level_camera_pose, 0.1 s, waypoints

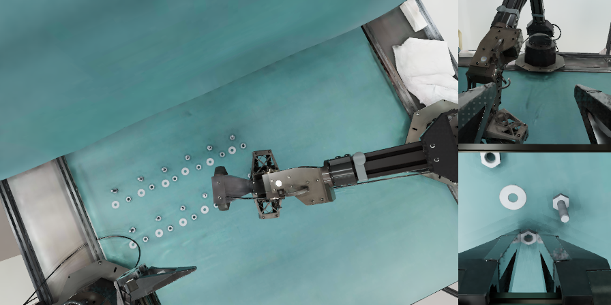R 85 744 0, 1 100 1, -10 -1 99, 11. L -45 453 -161, 89 -3 45, 45 -1 -89, 62. Camera 760, 0 99 11, 100 0 0
R521686250501600501490499599011 L489613210589497545545499411062

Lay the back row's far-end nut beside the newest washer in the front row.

R521686249501600501490499600000 L489613210589497545545500411062
